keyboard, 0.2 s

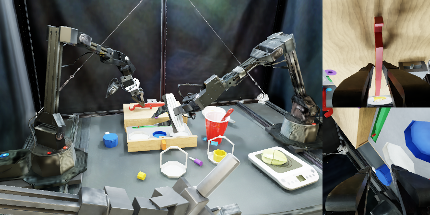R -21 437 897, -70 56 44, 31 80 -52, 23. L -81 433 1067, 33 94 6, -16 0 99, 7. Camera 525, 0 39 92, 100 -1 0

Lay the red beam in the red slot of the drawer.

R> d3 r4 s11 i3 q8 l1 x1 L> x7
